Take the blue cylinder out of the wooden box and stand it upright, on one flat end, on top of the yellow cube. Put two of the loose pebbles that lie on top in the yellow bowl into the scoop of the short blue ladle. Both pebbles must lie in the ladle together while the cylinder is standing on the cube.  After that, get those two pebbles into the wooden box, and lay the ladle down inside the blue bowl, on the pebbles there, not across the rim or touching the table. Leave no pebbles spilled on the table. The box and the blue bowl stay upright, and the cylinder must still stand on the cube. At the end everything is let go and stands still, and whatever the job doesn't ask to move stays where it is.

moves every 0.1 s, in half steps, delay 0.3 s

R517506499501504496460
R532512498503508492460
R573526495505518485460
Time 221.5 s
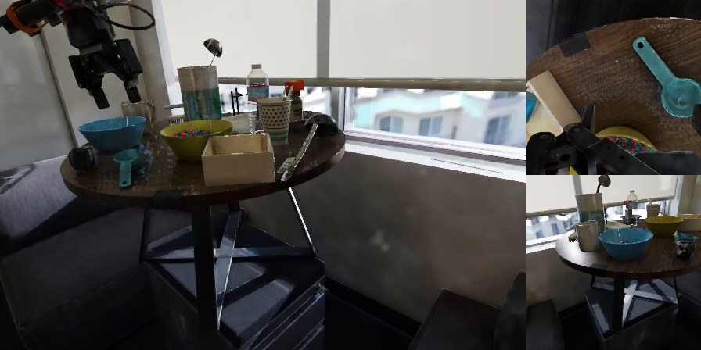C523 R433525394516599498411515543089e347451301

R608538492505526479464
R630546491506530475474
R640552491505532472483
R642554493507534473493
R644552494507534473500
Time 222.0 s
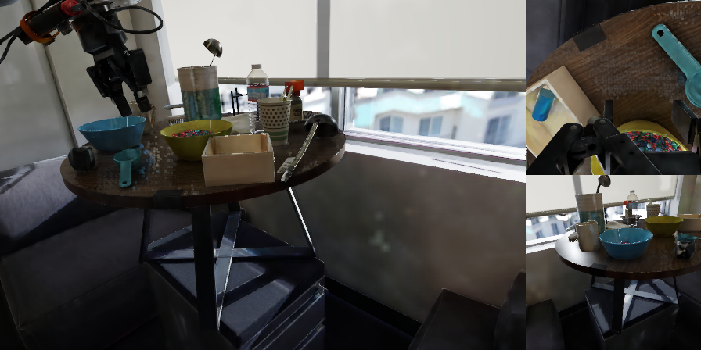C523 R442528394523597500416520550054e348450303

R637548496507532473500
R630544498506532475500
R609536501505526479500
R595526505504522482500
R573514508503516486500
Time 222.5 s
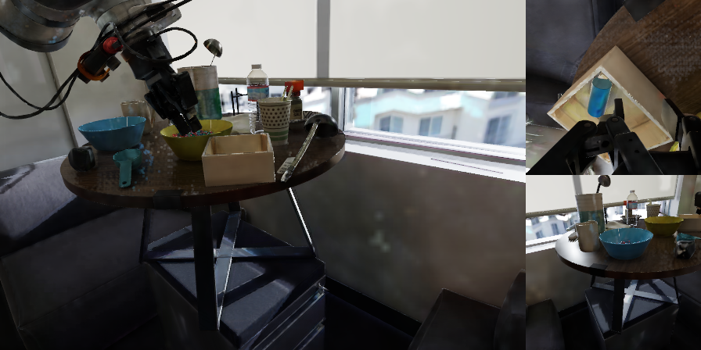C523 R467537392539592498433530568041e355447315

R556506509502512488500
R537500508501508492500
R525496506500504494500
R519492506
R517492506
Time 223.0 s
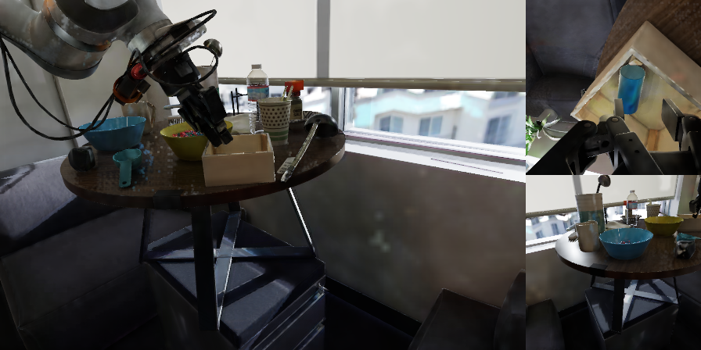C523 R481543391547588495444534576041e363446322

R516492503
R516494503
R512496502
R509498503
R506500502
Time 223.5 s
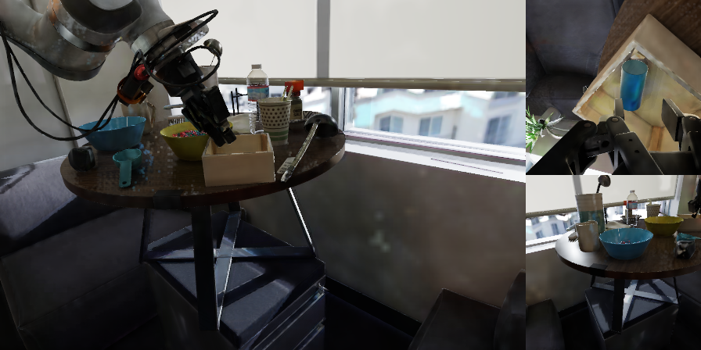C523 R482543392548588495445535576041e364446323

hold
hold
hold
hold
hold
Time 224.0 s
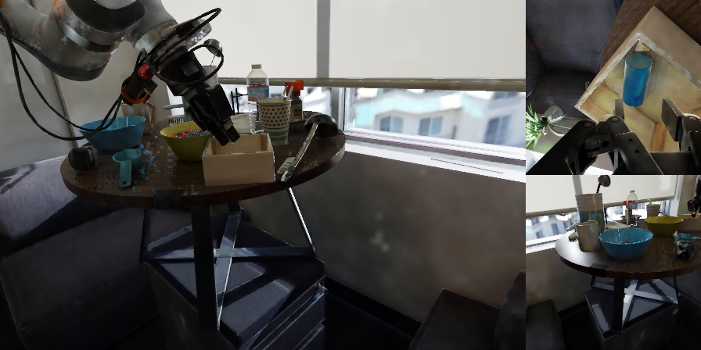C523 R484542392549587494446535576041e365446324

R504510499500502500500
R510522497499504502500
R522548497499506502500
R535568497499506504500
R537570498499506504500
R536564500
R531548502
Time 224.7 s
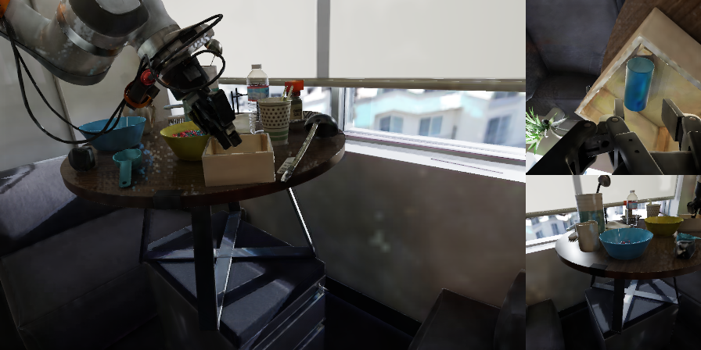C523 R485545391549587493447535577041e367446325

R525534502
R516522501
R510514501
R504512499
R501512498
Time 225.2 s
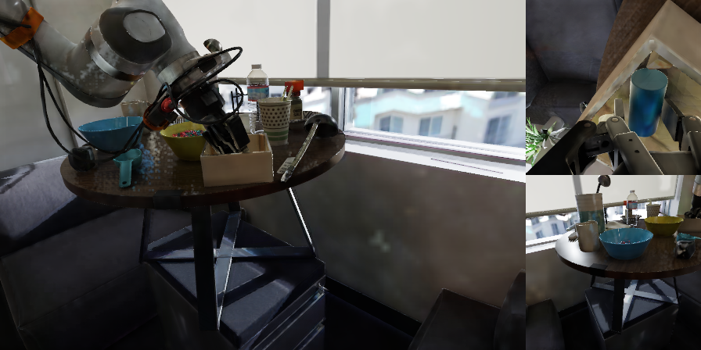C523 R490556391547588492448535578041e376447330

R501512498
R501512498
R501512498499500502460
R501512498499500502460
R501512498499500502461
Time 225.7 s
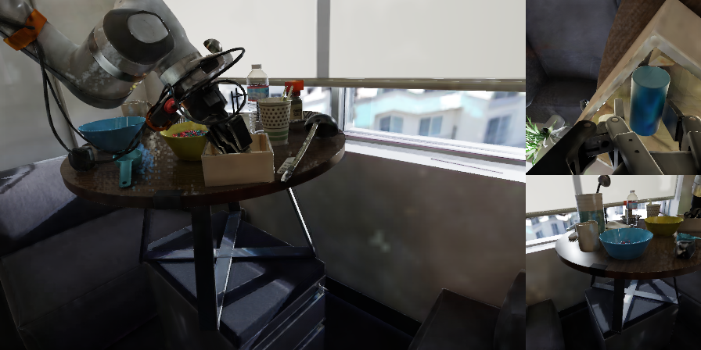C523 R491556391548587492449535578041e377448331

R499510496499500502471
R497510495499500502471
R497510495499500502471
R497510495
R497510495
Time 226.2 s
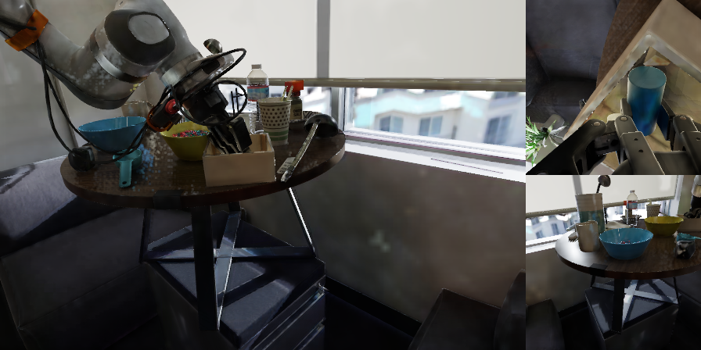C523 R491556392548587492449535578029e377448331

R497510495
R497510495
R491496497
R482482498
R468442500
R453400501
R443356512509510505490
R437324523516520508490
R428348545535540516490
R421386564549556523490
R419432578557570530490
R420462585563574532490
R423474590564578534490
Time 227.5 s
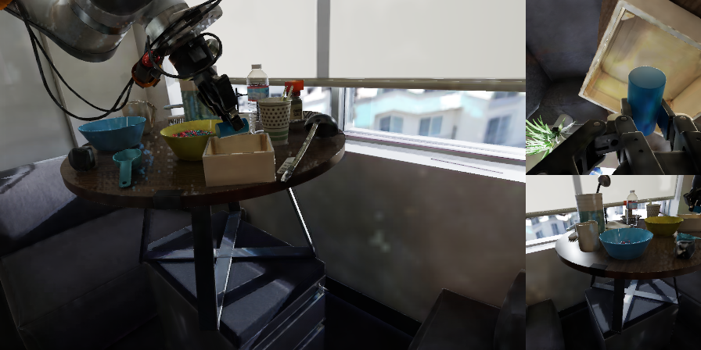C523 R486535397544590496460524588029e368446326

R424476593564578536490
R427474598563580538490
R428474600563580538490
R429476603562580542490
R429478605560578546490
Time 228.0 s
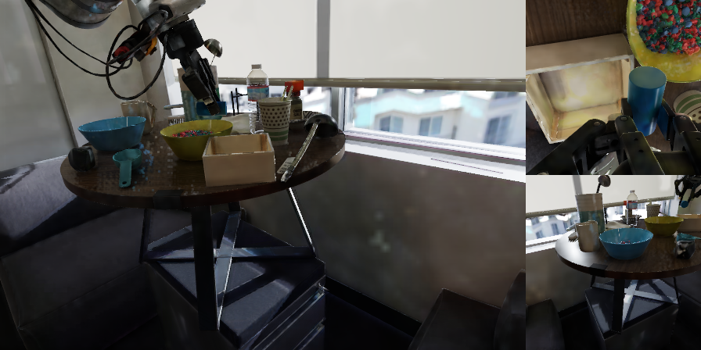C523 R475529412530594516507482598029e365446325

R429484605557576551490
R427488602555576555490
R427490602554576558490
R427492602553574562490
R427500602550572564490
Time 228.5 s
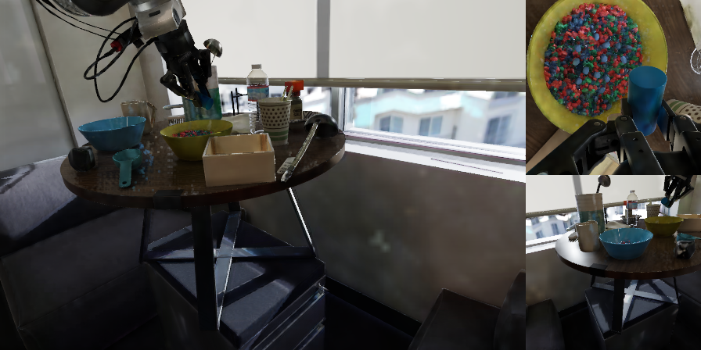C523 R465527430518591538561459568029e365446326

R427508602550570564490
R430528595546562558490
R435546586539556553490
R447552564528540541490
R459550547519528530490
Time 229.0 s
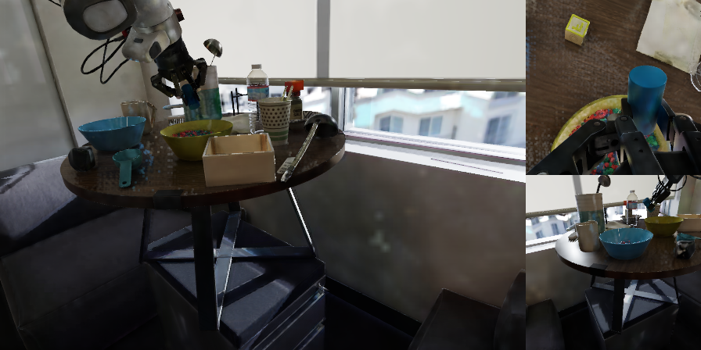C523 R454530449509580560596476518029e368447330

R473530531514516520490
R478512520511510512490
R483492513509504505490
R485480512508502501490
R483474511508500501490
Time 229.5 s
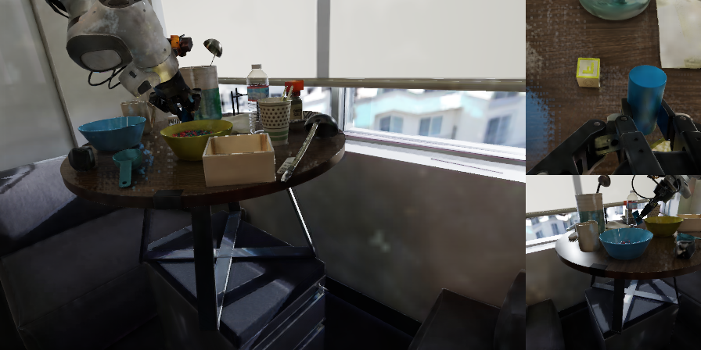C523 R447542459506573568600498493029e373448337

R483474511508498501490
R483474511508498501490
R483474511508498501490
R484476509506498500490
R488480504
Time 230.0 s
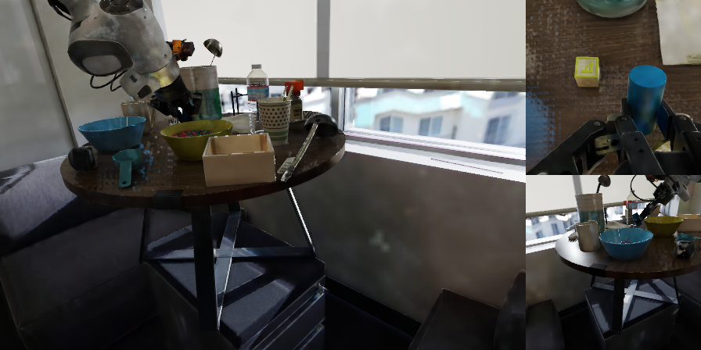C523 R447544459506573568600500491029e374448338

R492486499
R495492496
R497500495
R496504494
R496508494
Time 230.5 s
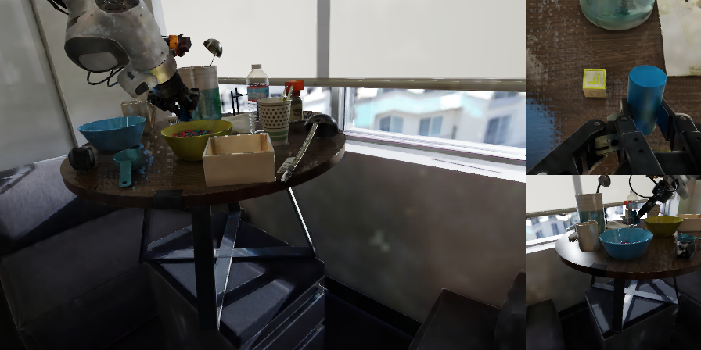C523 R446541461506570571600500492029e373448338

R496506494
R497504495
hold
hold
hold
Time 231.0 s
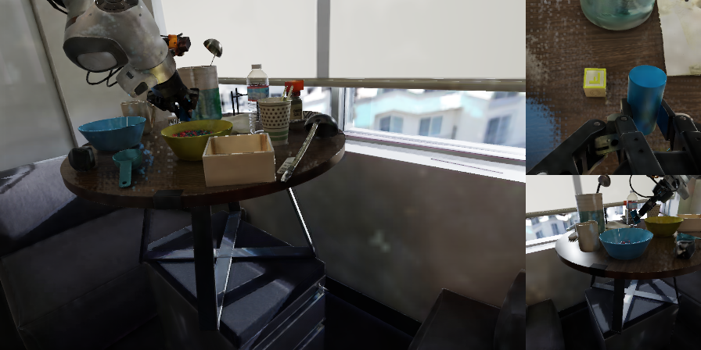C523 R445541461506570571600500492029e372448337

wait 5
R497502508504500499490
R493502515509498499490
R480504533522496499490
R468506550528496497490
R462510563535494497490
R463514572535494495490
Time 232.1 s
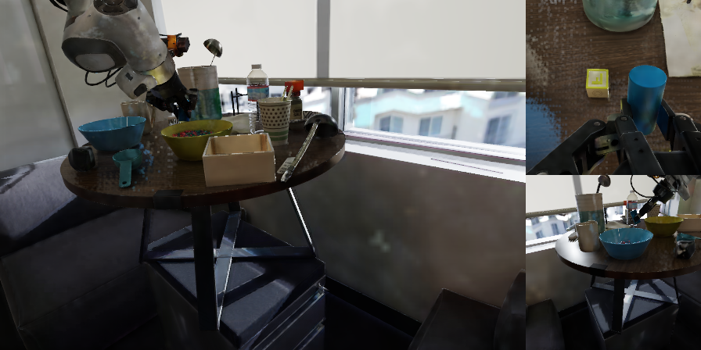C523 R444540461505568573600500492029e372448337

R471518574535494495490
R479522575534496494490
R492534561522498497490
R501546547511498498490
R506548534
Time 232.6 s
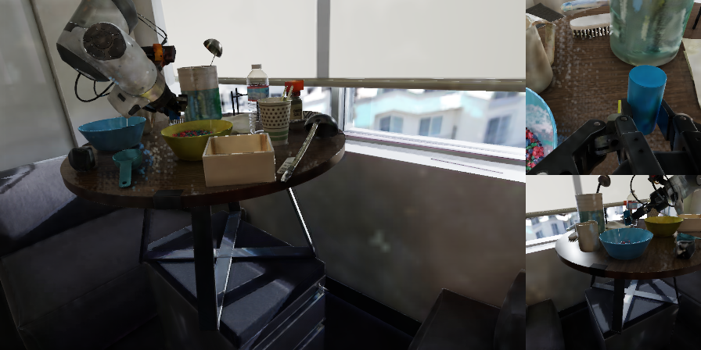C523 R435540470502548588600500497029e373448339

R508544526
R511538518
R511532517
R510528514
R511526512
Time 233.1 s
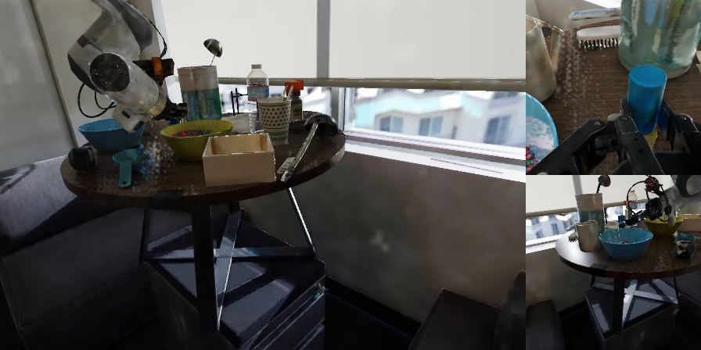C523 R433544475501540591600499499029e377450344

R511524512
R511522512
R511522512
R511520510
R511522510497504501515
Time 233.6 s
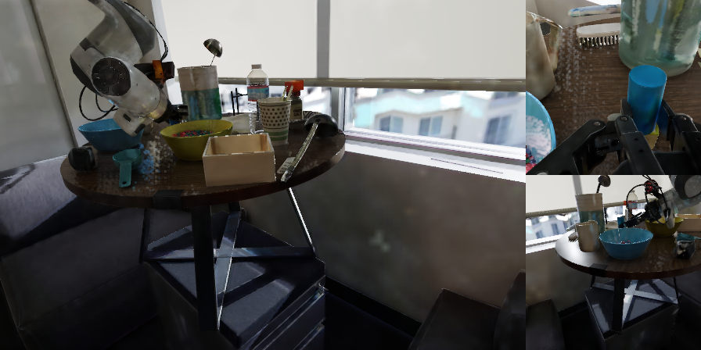C523 R433546476501540592600499499029e378451345

R509520510497502501515
R508516507497502501515
R505510504497502501508
hold
hold
R499496497
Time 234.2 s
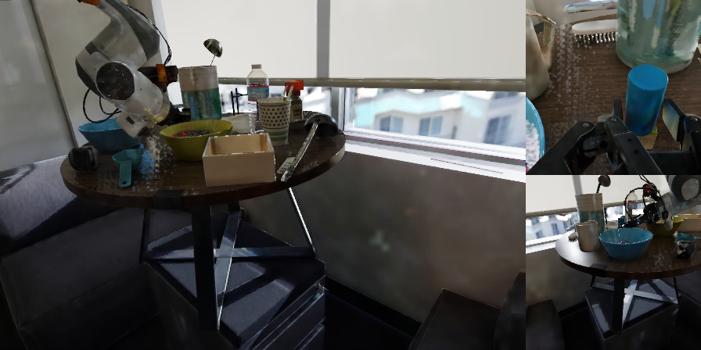C523 R434548477502540591600500498044e379451347

R497496497
R497498497
R495498496
R497496497
R498490489
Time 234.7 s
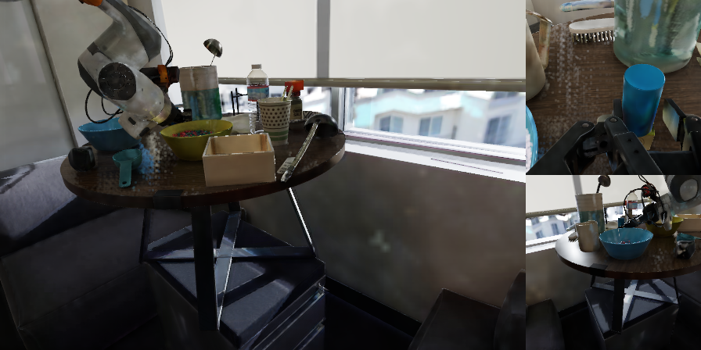C523 R435549478502541591600500498044e380452348

R496484480
R498468457499498497500
R498456436497498497500
R511442419484488486500
R522434410470480475500
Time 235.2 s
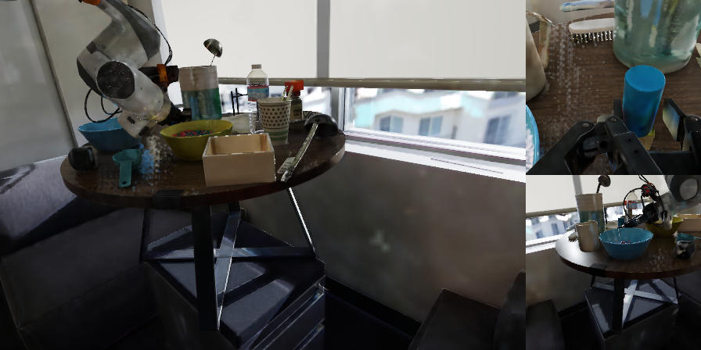C523 R435548477503541591600499497044e379451347

R532430412462474468500
R535436417457470464500
R535456415453464465479
R536478413450458468479
R537500411444448471481
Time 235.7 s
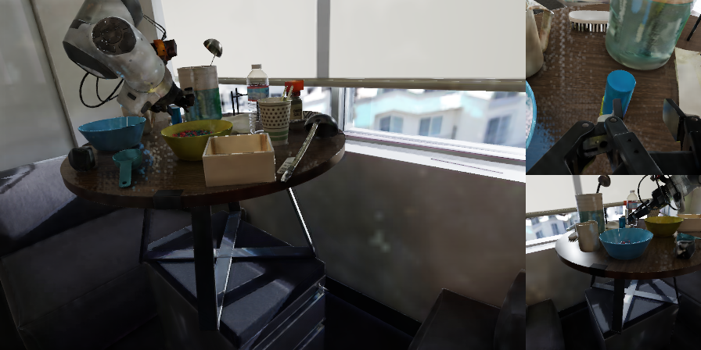C523 R441536467501553585599485508044e373448338

R543514411441444474491
R550524414439438475500
R554530415436434476500
R559536419432432477500
R565542421432430477500
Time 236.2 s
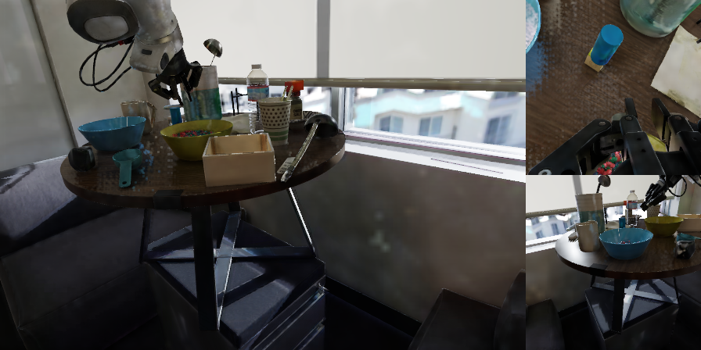C523 R450530453496577564585469543022e371447332

R566542425434432478500
R565540427436434478500
R559536433444444483500
R550528441452452486500
R536522451461464491500
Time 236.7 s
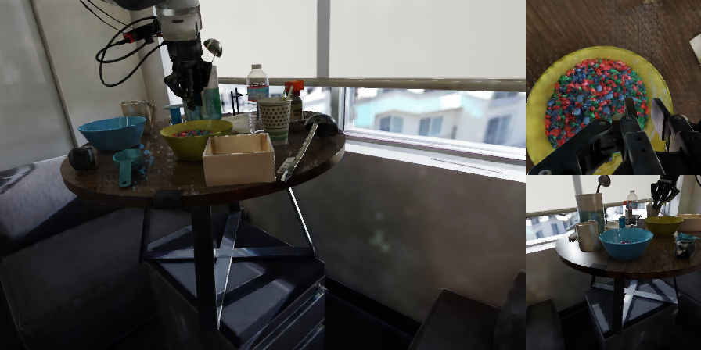C523 R459532439494596528553479582022e377448336

R524518460468474494500
R515514467477484499500
R510512472483490501500
R507510473485494501500
R507510473485494501500
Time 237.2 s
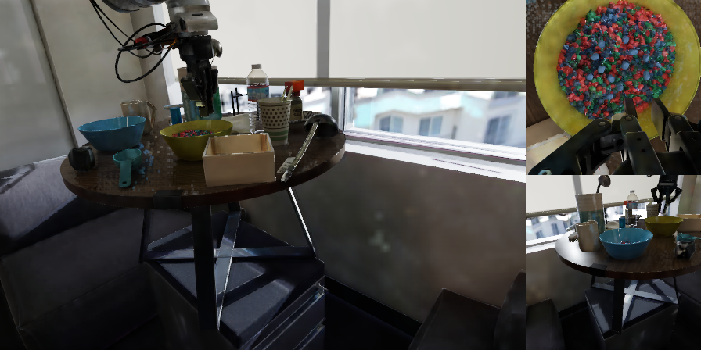C523 R466536433500600507530493595022e382451341

R505510474484496503500
R505510474486496504500
R505510480489498502500
R504508487493498502500
R504504493
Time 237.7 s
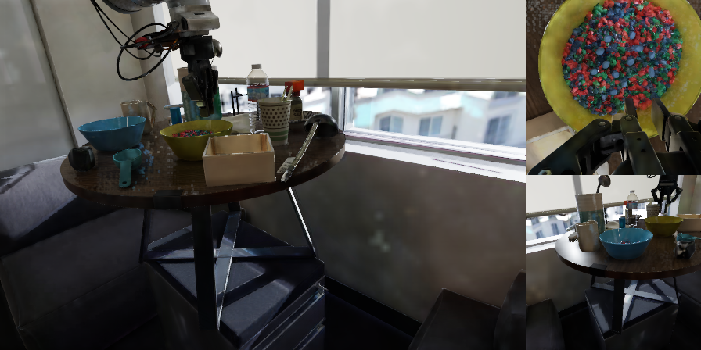C523 R466536432500600504528496596022e383451342

R501500496
hold
hold
hold
hold
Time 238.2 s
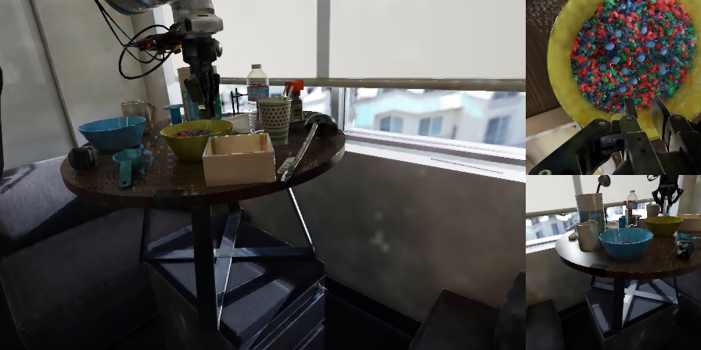C523 R467537430499600499527501596022e385452343

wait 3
R489504502
R478510507500496500500
R452522516500494500500
R431532523500490500500
R416542529501488498500
R411544531503488497500
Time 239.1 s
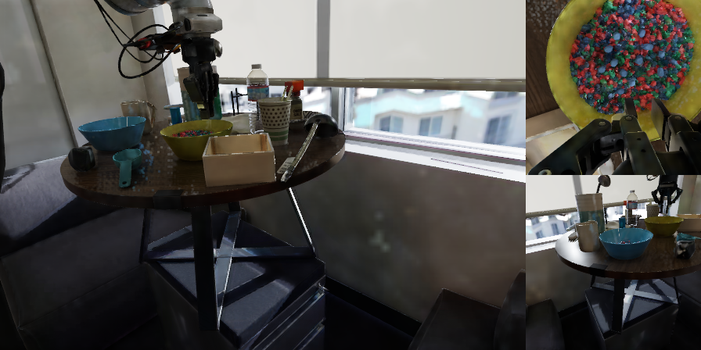C523 R466537431499600499526501597022e384452343

R433546522504494495500
R454546510504498495500
R479542499504502495500
R491540495504504495500
R497532495504504495500
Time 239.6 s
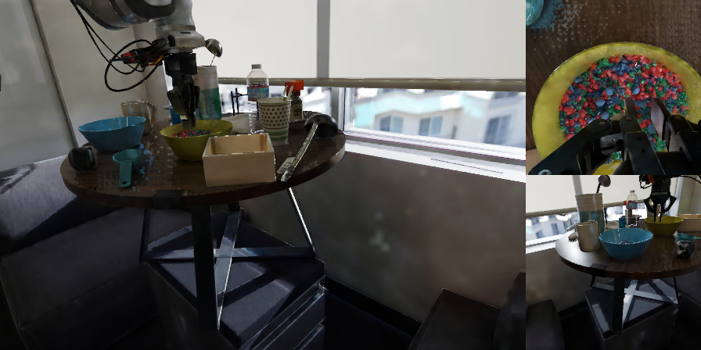C523 R452545437497600498517503598022e382451344

R499528497504504495500
R501522498504504495500
R500518500504504495500
R500518500504504495500
R500518500503504497500
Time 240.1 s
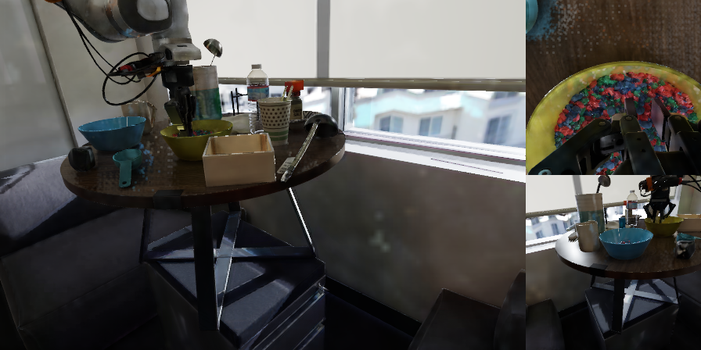C523 R450550437498600498517502599022e382451344

R498518499503504497500
R498518499503504497500
R498518499503504497478
R499518497503504497478
R499518497503504499480
R497516497501504498490
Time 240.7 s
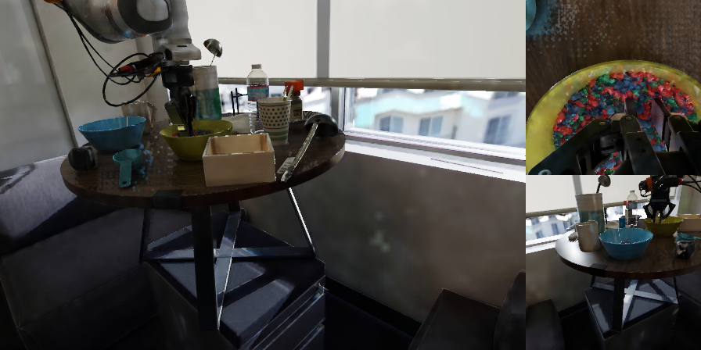C523 R451550437498600499517502599021e382451344

R496514494500504500493
R496514494500502500493
R496514494500502500493
R496512494
R496512494
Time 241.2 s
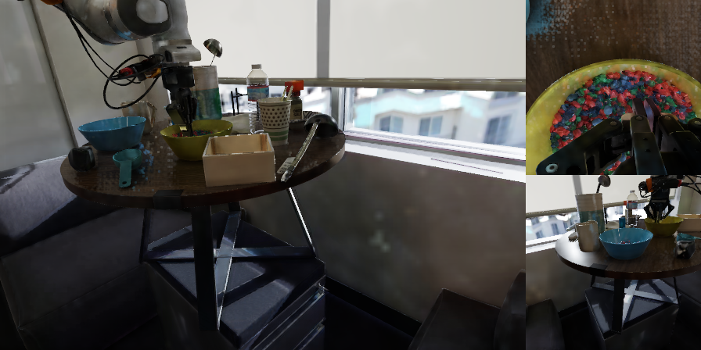C523 R451551438499600500518500598008e381451344

R496512494
R496512494
R496494494
R496476494
R486432487500492500493
R477390480500484500493
R446390448500448500493
R414406422500414500493
R387442398501392503493
R368472384501380504493
R371494382503384505493
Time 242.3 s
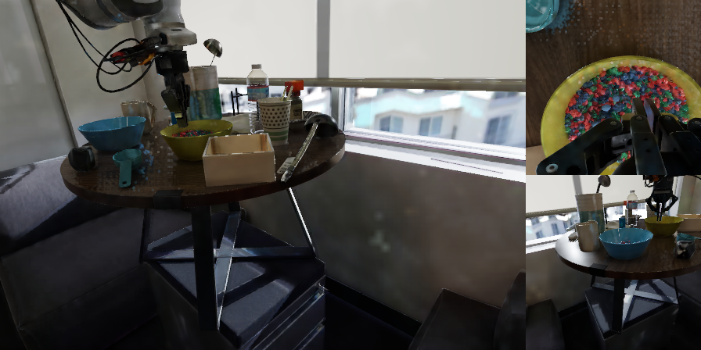C523 R449541435501600499503501600008e376449339

R378504387503390505493
R408518416504420506493
R435530444507446504493
R460530474509470505493
R479526493509484505493
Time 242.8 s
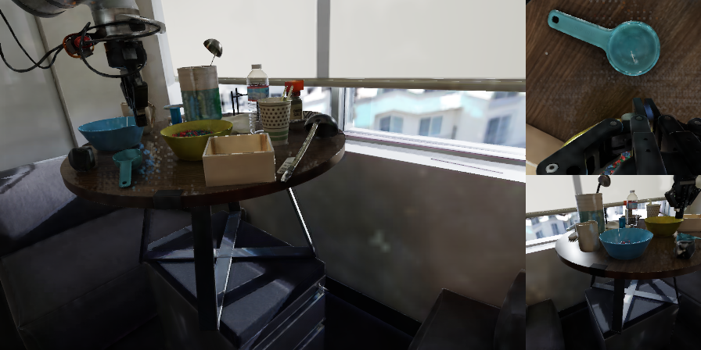C523 R429537417502600496437504578008e360446322

R488514504509492505493
R492502510509496503493
R492494512509498503493
R492492512508498503493
R492490512507498504493
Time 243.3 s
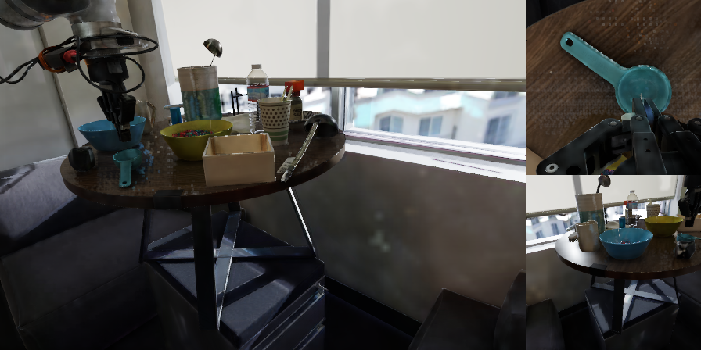C523 R424543410502600496425504566008e355447315

R492490512507498504493
R493492508507498504493
R496492505
R499496502
hold
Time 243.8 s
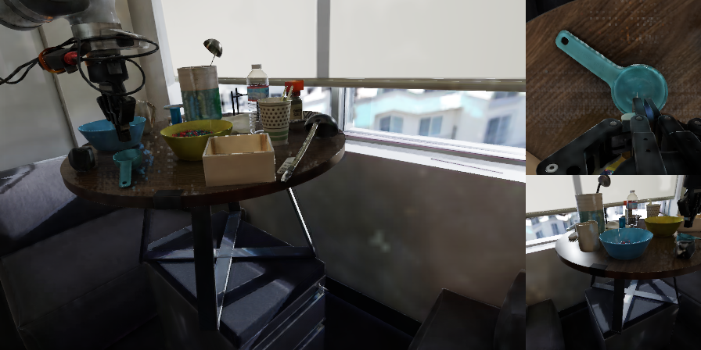C523 R423543411501600497425502566008e355447315

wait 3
R500512500
R498522499
R499540497
R497554497
R497556497
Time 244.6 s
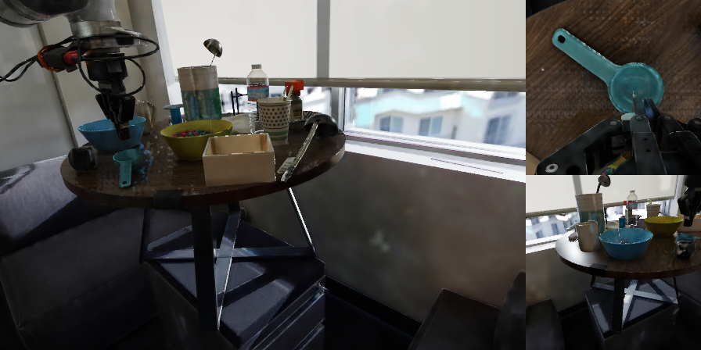C523 R423542411500600500424500565008e355447314

R499554497
R500540500
R501530503
R503518503
R503510505
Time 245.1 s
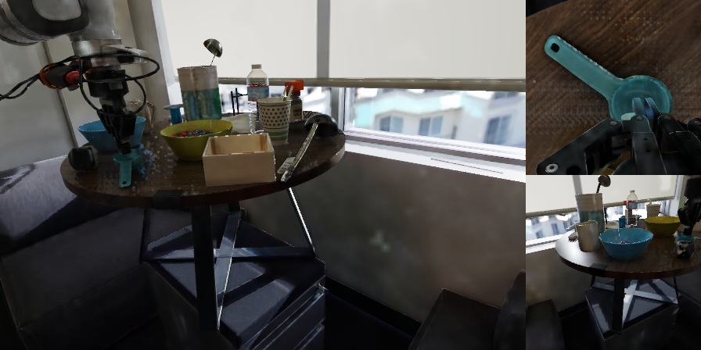C523 R422550410500600500424500565008e356447315

R503506505498500499514
R503504505498500499508
R503504505498500499508
R503504503
R503480503
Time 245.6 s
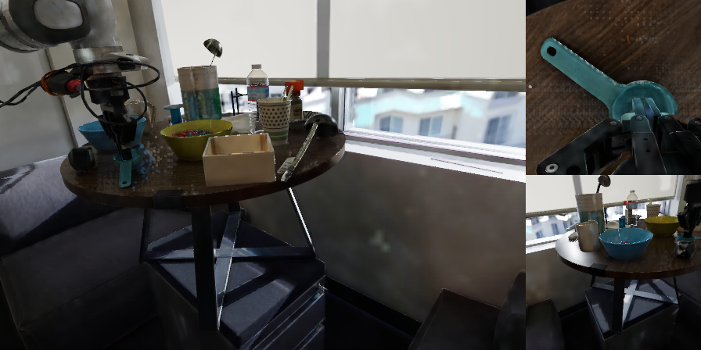C523 R422553410500600500424500565008e356447315

R503458503
R520412515498488499500
R535372520498474499500
R579388546498442499500
R617422565496416501500
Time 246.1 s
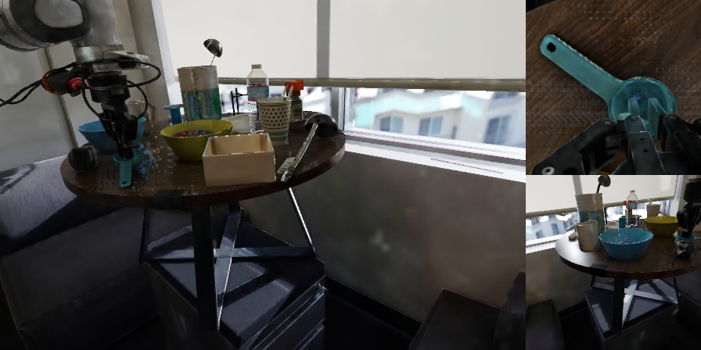C523 R422551411500600501424500565015e357447316

R639468575492404499500
R651502583487402500500
R636516578487414500500
R618514570487424500500
R584504552487444500500
